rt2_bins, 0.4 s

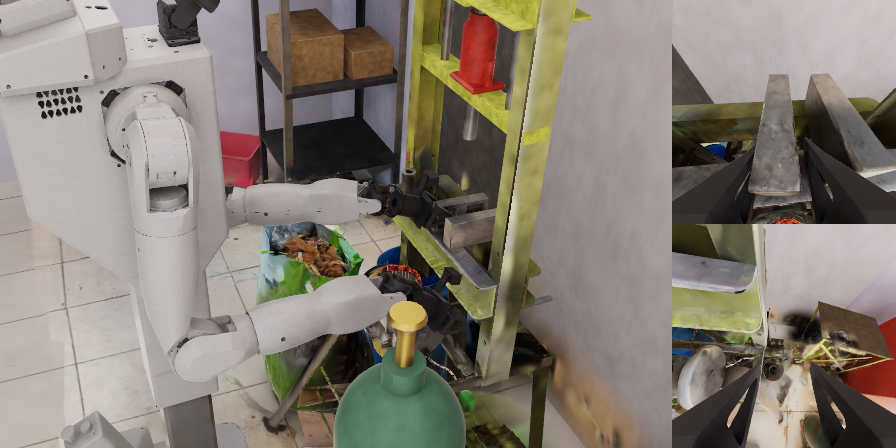R 603 -300 954, 80 -9 -60, 0 -99 15, 59. L 727 -8 1041, 92 -10 -37, -11 -99 0, 46. Base. Camera -181 -1455 2160, 32 76 -56, 92 -38 0

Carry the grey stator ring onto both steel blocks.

0 125 144 127 135 134 132 112 106 126 134 127 128 126 97 128 128 128
